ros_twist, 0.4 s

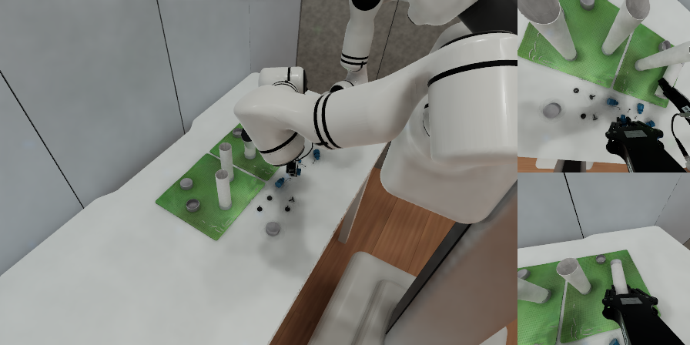R 427 -147 36, 63 -9 -77, -17 -98 -3, 32. L 295 -31 58, -2 -24 -97, 37 -90 22, 19. Camera 22 571 747, 37 -57 -73, -84 -54 0

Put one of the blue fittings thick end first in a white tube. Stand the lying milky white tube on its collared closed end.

right_twist: {linear: {x: -0.035, y: 0.029, z: 0.090}, angular: {x: 0.32, y: -0.13, z: 0.27}}
right_gripper: {position: 0.021}
left_twist: {linear: {x: 0.039, y: 0.071, z: 0.063}, angular: {x: -0.01, y: -0.67, z: -0.26}}
left_gripper: {position: 0.007}
